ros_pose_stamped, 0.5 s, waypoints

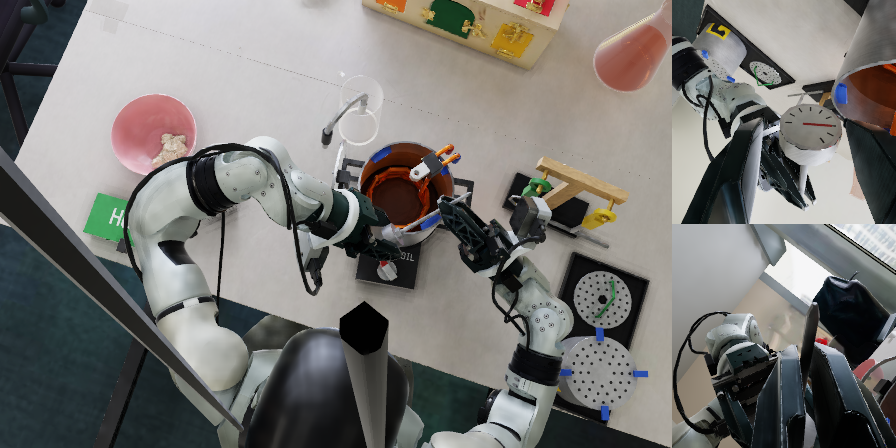R 293 -39 220, 27 86 43, 59 20 -78, 5. L 234 10 192, 12 -69 -72, 72 56 -42, 45. Camera 87 24 936, 18 7 -98, 38 -92 0
right_pose: {position: {x: 0.2933, y: -0.0390, z: 0.2201}, orientation: {x: -0.531, y: -0.060, z: -0.343, w: 0.773}}
right_gripper: {position: 0.0048}
left_pose: {position: {x: 0.2342, y: 0.0105, z: 0.1923}, orientation: {x: 0.342, y: 0.861, z: -0.320, w: 0.198}}
left_gripper: {position: 0.0453}

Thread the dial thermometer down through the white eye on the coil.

right_pose: {position: {x: 0.2933, y: -0.0389, z: 0.2200}, orientation: {x: -0.530, y: -0.060, z: -0.342, w: 0.773}}
right_gripper: {position: 0.0000}
left_pose: {position: {x: 0.2354, y: 0.0112, z: 0.1912}, orientation: {x: 0.341, y: 0.862, z: -0.318, w: 0.199}}
left_gripper: {position: 0.0005}
